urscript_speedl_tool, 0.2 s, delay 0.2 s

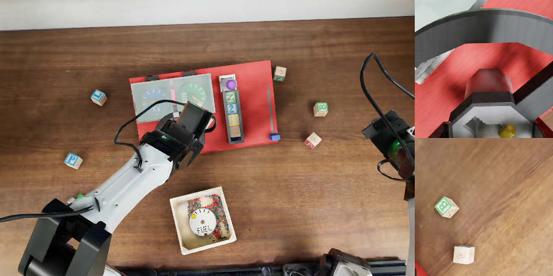R 384 665 254, 20 80 57, 69 30 -66, 88. L -66 805 305, -9 87 49, 80 36 -49, 45. Camera 895, 1 93 36, 100 -1 0

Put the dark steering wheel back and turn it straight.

speedl(in_tool([0.000, 0.000, 0.000, 0.00, 0.00, 0.00]), a=5) # right
rq_move(28) # right
speedl(in_tool([0.000, 0.000, 0.000, 0.00, 0.00, 0.00]), a=5) # left
rq_move(240) # left
